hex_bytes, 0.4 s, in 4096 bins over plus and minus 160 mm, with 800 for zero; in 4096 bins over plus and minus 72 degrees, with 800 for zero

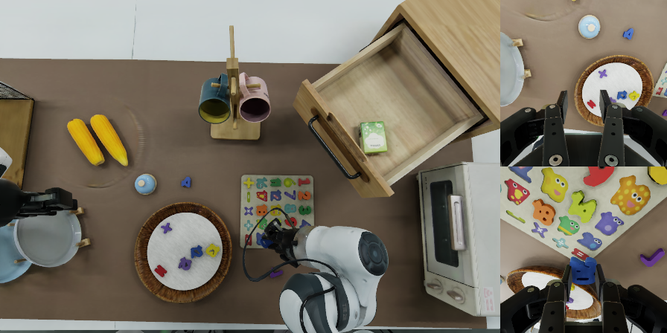R 53 773 -95, -46 89 -5, 51 21 -83, 30. L -367 529 -1, 12 99 -6, 97 -10 21, 40. Camera 859, 0 99 15, 100 0 0

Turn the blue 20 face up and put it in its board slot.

7F783A9156118484A3FFF8B66827328668137768A4
